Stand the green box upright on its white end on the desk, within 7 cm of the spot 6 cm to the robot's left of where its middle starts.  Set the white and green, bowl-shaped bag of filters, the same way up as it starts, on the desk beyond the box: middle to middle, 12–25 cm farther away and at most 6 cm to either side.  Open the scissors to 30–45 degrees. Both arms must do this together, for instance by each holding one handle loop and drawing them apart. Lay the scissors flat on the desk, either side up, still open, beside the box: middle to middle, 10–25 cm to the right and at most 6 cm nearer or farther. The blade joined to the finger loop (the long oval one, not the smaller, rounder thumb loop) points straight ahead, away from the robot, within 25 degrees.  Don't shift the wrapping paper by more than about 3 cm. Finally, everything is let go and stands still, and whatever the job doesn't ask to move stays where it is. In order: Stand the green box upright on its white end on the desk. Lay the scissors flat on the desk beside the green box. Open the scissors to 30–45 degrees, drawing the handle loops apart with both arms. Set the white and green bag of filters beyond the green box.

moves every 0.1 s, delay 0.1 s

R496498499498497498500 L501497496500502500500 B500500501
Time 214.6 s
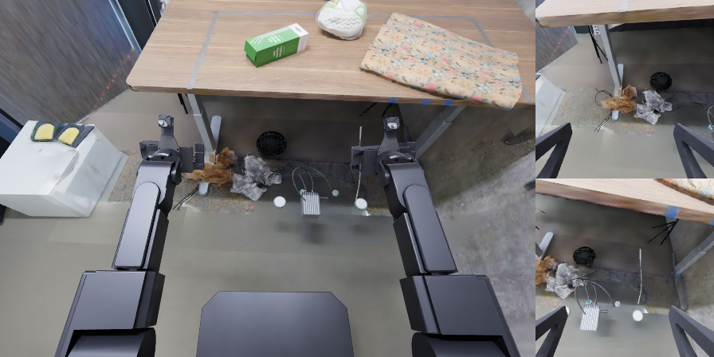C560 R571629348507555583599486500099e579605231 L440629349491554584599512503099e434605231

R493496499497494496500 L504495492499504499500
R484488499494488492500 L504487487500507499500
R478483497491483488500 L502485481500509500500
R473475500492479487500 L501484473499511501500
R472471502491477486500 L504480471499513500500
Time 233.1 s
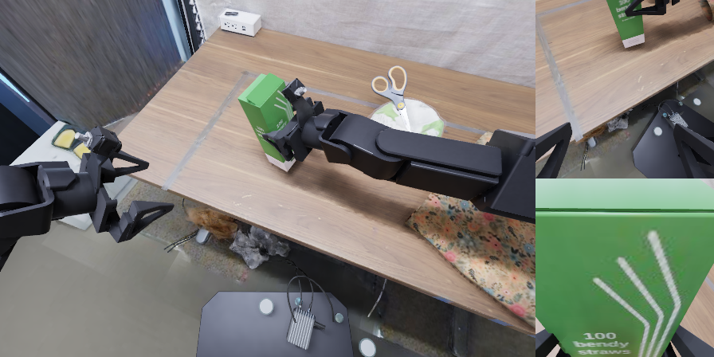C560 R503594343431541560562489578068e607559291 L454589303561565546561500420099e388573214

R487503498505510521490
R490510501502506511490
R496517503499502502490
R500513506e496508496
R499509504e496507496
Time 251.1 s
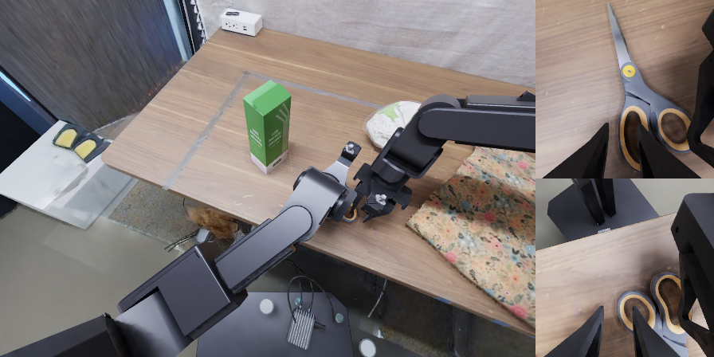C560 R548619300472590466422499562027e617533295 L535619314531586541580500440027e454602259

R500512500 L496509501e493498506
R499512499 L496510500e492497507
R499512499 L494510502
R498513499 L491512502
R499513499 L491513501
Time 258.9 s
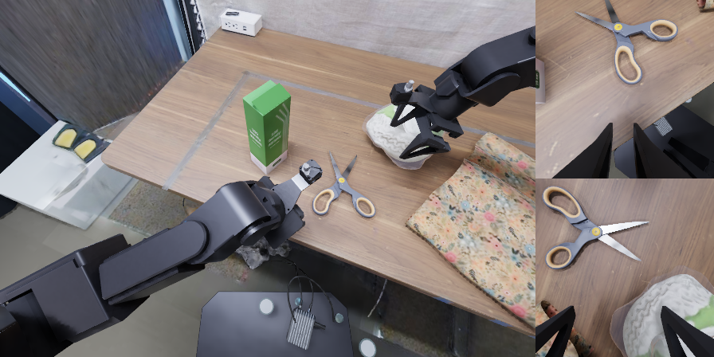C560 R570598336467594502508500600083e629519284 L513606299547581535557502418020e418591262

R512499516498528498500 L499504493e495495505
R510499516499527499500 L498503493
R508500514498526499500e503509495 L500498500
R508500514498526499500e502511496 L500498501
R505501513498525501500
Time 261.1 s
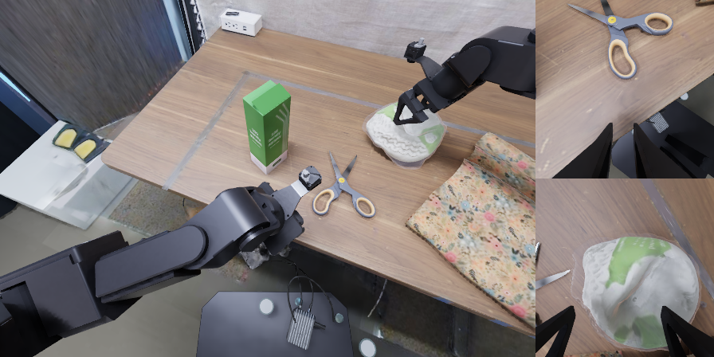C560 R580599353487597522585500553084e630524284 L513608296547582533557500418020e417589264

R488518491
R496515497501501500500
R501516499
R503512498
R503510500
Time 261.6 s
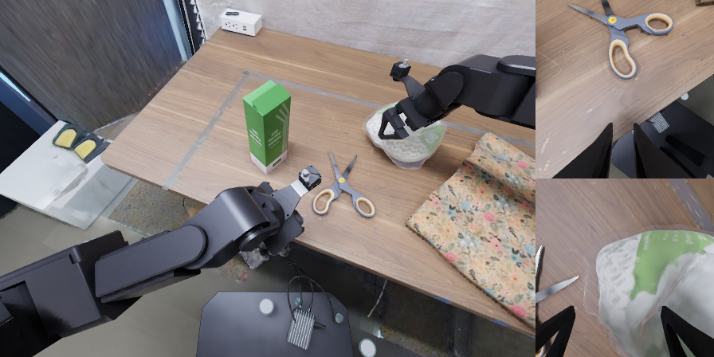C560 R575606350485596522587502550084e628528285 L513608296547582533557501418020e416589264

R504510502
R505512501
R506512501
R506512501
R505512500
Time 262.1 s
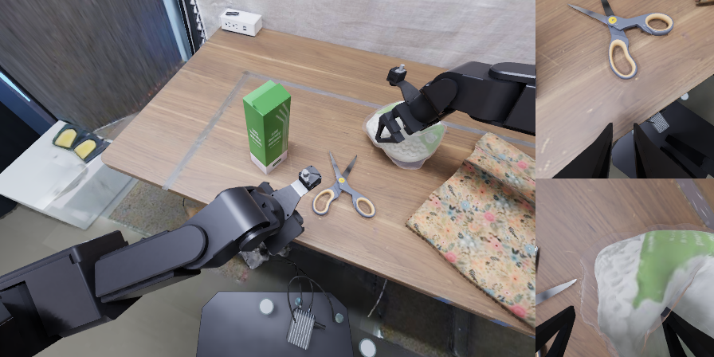C560 R574609350485596523587502550084e628530285 L513608296547582533557501418020e416589264

R504510500
R503507500
R504505500
R504505499
R504505499
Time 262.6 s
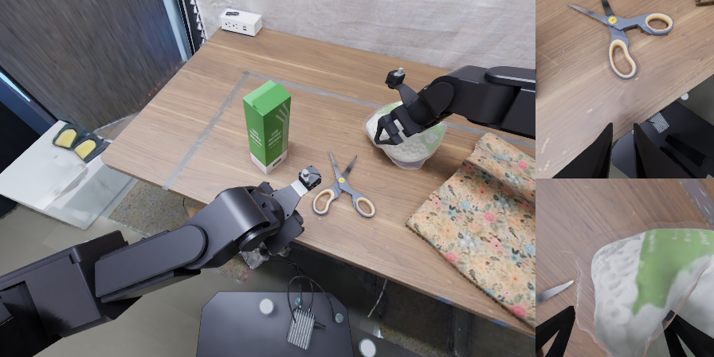C560 R575611350485596523587501550084e627531286 L513608296547582533557501418020e416589264

R503504500
R502502500
hold
hold
R501500500500500500460
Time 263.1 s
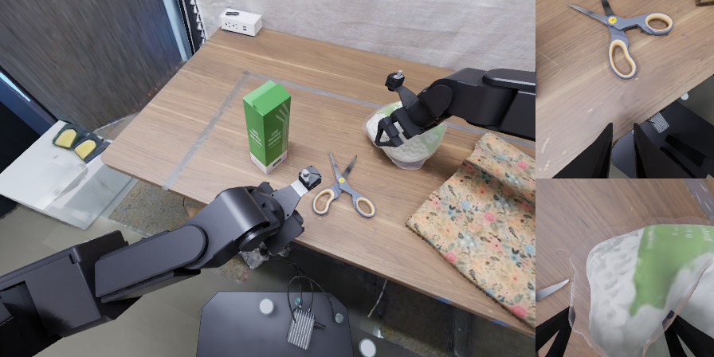C560 R575612350486596523587501550084e627531286 L513608296547582533557501418020e416589264

R501500500500500500460
R500499500500500500460
R500499500500500500460
R500499500500500500460
R500499500500500500460
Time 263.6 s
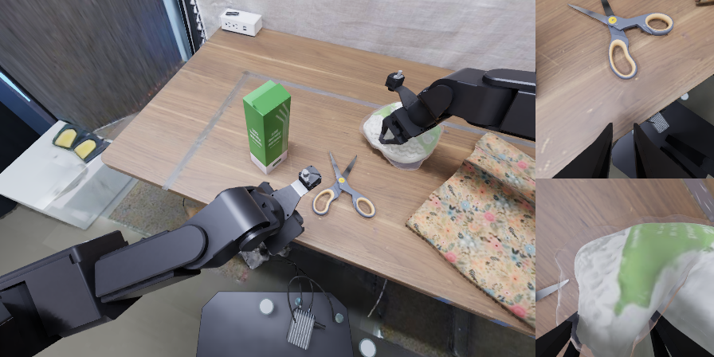C560 R575612350486596523587501550058e627530286 L513608296547582533557501418020e416589264

R500480500
R500459500
R499464503
R499475508504500502490
R499490504
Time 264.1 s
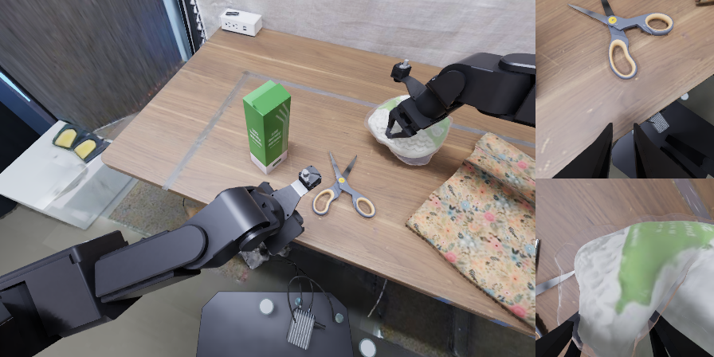C560 R576605349488597521586500550056e629527284 L513608296547582533557501418020e416589264

R499493502
R499493502
R499493502
R499493503
R501494503
R501495503
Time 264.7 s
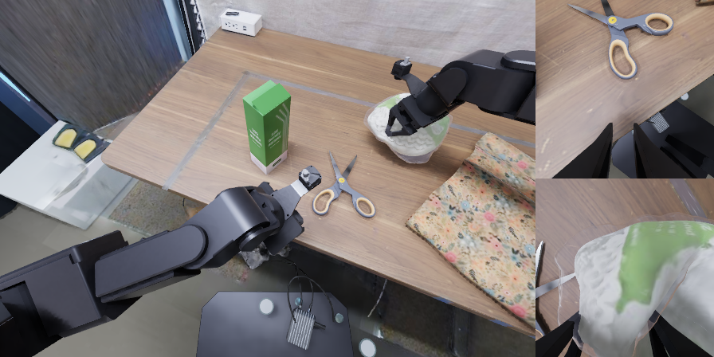C560 R576604349487597521586501550056e629527284 L513608296547582533557501418020e416589264

R501498501
hold
hold
R493499504
R486499507
R467499517
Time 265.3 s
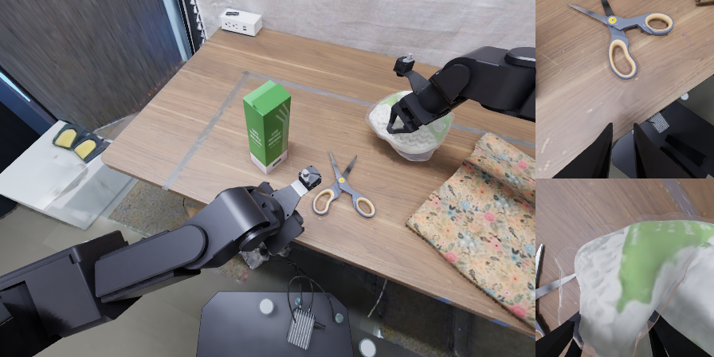C560 R576603350487597522587500549055e627527286 L513608296547582533557501418020e416589264

R451500525
R441500531
R442499532
R444499533e452515534
R445500534e449515532
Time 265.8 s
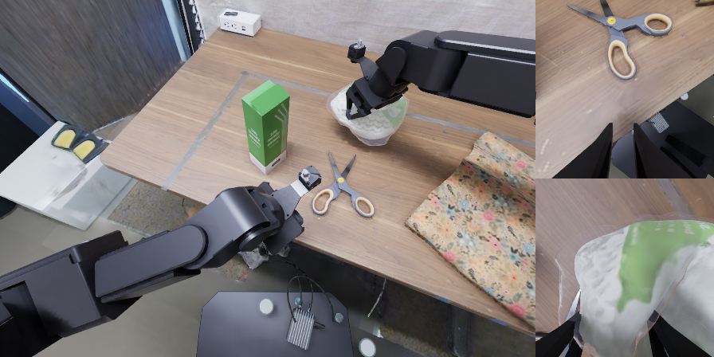C560 R551602361486597521586501551054e611530300 L513608296547582533557501418020e416589264

R444502534501502500460
R446506531499501499460
R447503532500501499460
R449500535
R461508528
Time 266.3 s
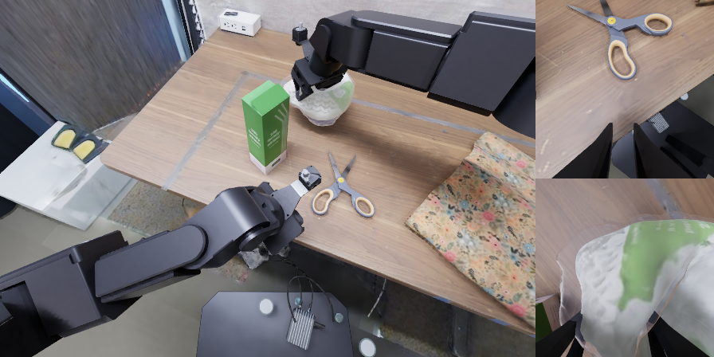C560 R522602376485597521586502551053e585534313 L513608296547582533557501418020e416589264

R472516521e454510507
R491527511500502498490e472517501
R502535505499503498490
R507534498498502498490
R505524498
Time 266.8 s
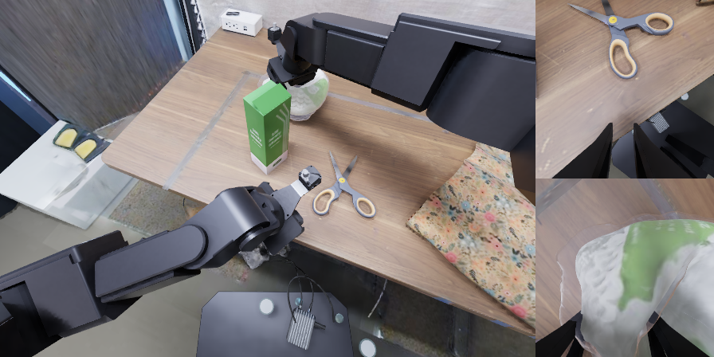C560 R512608383485596522586502550053e568537316 L513608296547582533557501418020e416589264

R500512499
R499510498
R499510498
R499509497
R499508498
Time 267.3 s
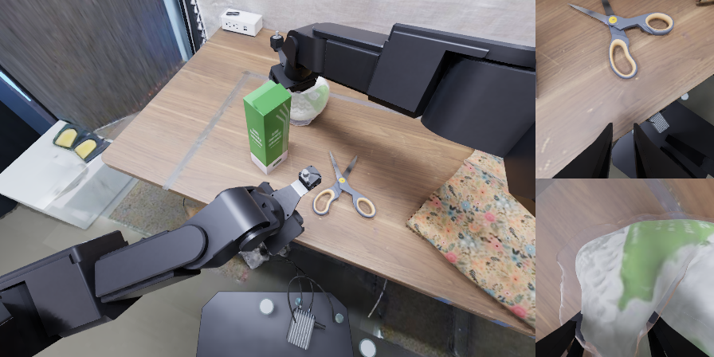C560 R512611383485596522587502550053e567539316 L513608296547582533557501418020e416589264

R499508497
R499508497
R499508497
R499506498
R500506497
R500505497
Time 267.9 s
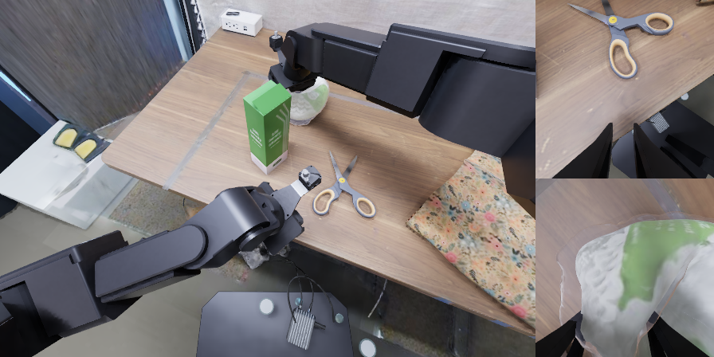C560 R512611384486596523587501550053e567540316 L513608296547582533557501418020e416589264

R500505497
R500505497499500499524
R500505497499500499524
R500505497499500500521
R502501500
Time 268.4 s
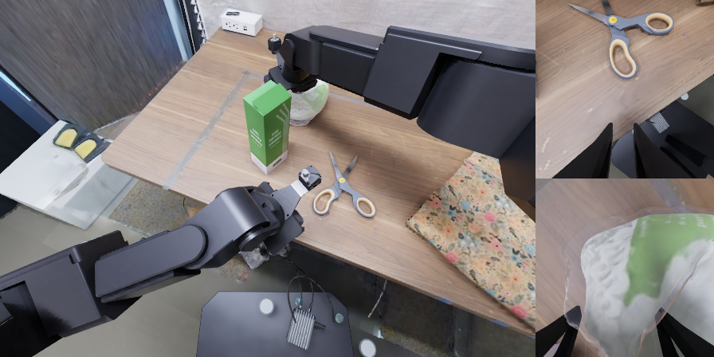C560 R512613383486596522587501550073e566540316 L513608296547582533557501418020e416589264

R502499501
R502498502
R501498502
R501493502
R501488501
R500476501
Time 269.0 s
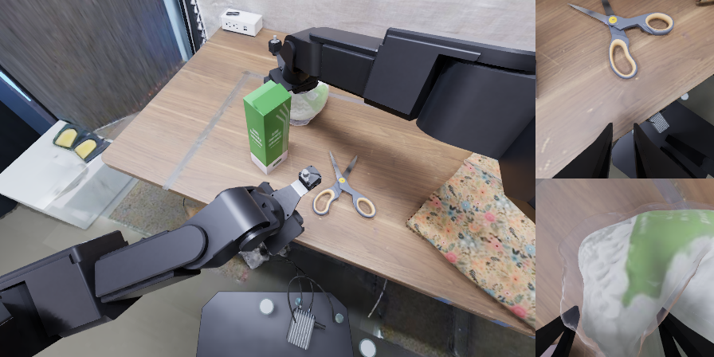C560 R512613382487597522587501550075e567540316 L513608296547582533557501418020e416589264

R500463502
R507455502
R514458498502499502500
R532471490
R544479485
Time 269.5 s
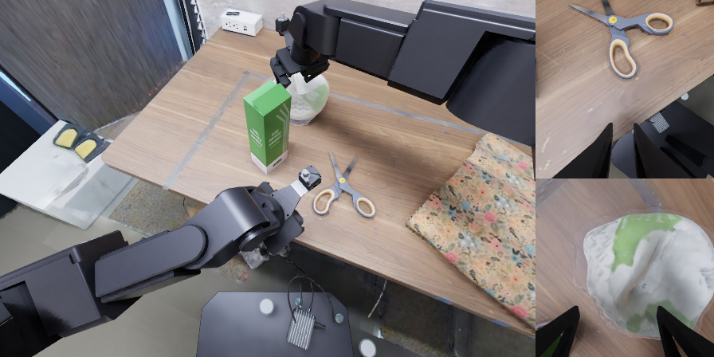C560 R518600381488597522587500549075e576534316 L513608296547582533557501418020e416589264

R546482484
R541482485
R523484488e531498487
R512486492e519498491
R502491497
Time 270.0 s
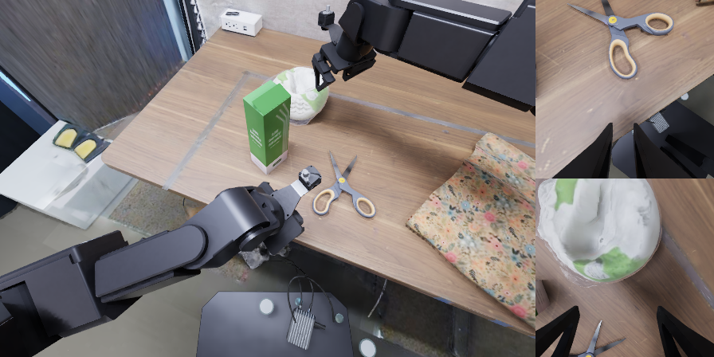C560 R539593375488597522588501548075e597532309 L513608296547582533557501418020e416589264

R498497497
R499498499
R499498499
R499498499
R499498499
R500498500
hold
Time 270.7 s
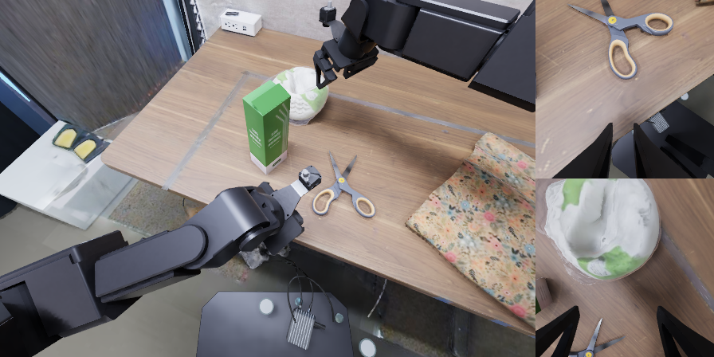C560 R538592375486597522587501550075e598531309 L513608296547582533557501418020e416589264

hold
hold
hold
hold
hold
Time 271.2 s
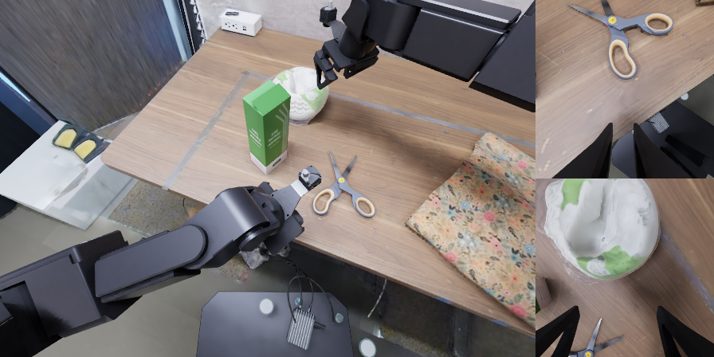C560 R538592375486597522587501550075e598531309 L513608296547582533557501418020e416589264

hold
hold
hold
hold
hold
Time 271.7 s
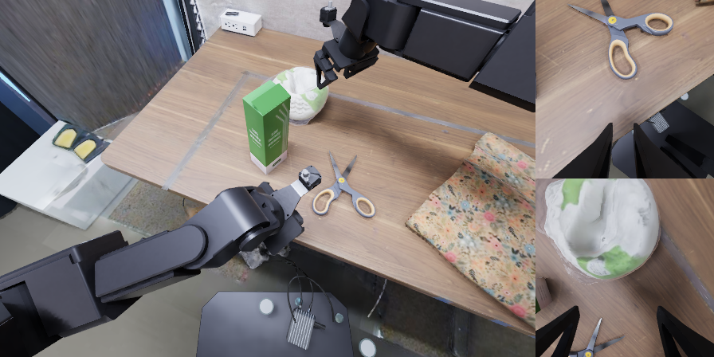C560 R538592375486597522587501550075e598531309 L513608296547582533557501418020e416589264

hold
hold
hold
hold
hold
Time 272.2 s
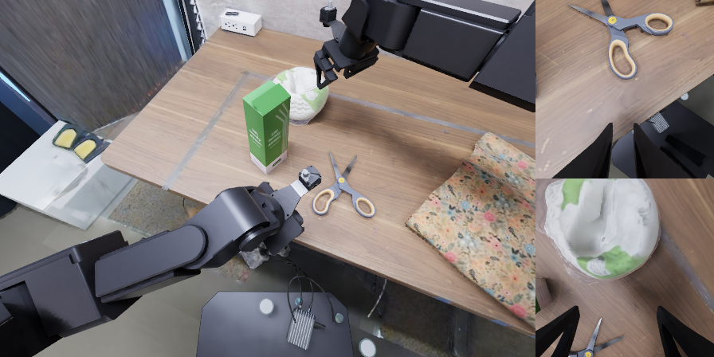C560 R538592375486597522587501550075e598531309 L513608296547582533557501418020e416589264

done
